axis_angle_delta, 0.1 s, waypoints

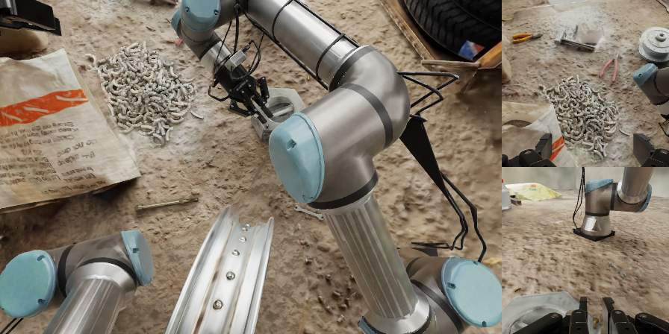R 411 -32 126, -61 -65 -45, -74 67 2, 20. L 382 343 450, 51 0 -86, 1 -100 1, 88. Camera 72 3 770, 29 0 -96, 2 -100 0

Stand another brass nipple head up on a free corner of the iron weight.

right position: 0.4 0.4 2.0; rotation: 0.82 -0.40 0.41 12.1; gripper: 2.0
